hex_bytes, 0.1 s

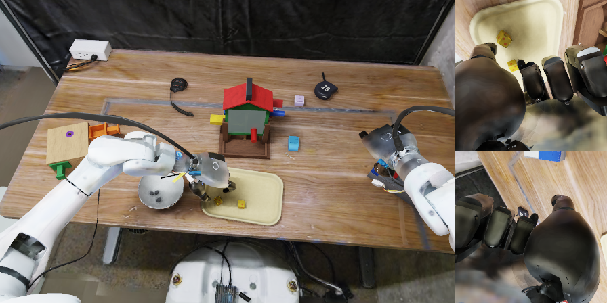R 360 661 385, 23 93 27, 11 26 -96, 36, tips 3 -135 244, 3 -180 245, 13 -139 144, 30 -147 140, 45 -146 122. L -32 829 360, -1 100 2, 88 0 48, 39, tips -42 134 240, -42 182 240, -17 145 149, 0 151 138, 18 158 128. Camera 900, 0 86 52, 100 0 0

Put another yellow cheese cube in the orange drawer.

8008008008008008009F08008008008008008008008008008008008008008008007FC81681F8008008008F8800800800800800800800800800800800800800800800
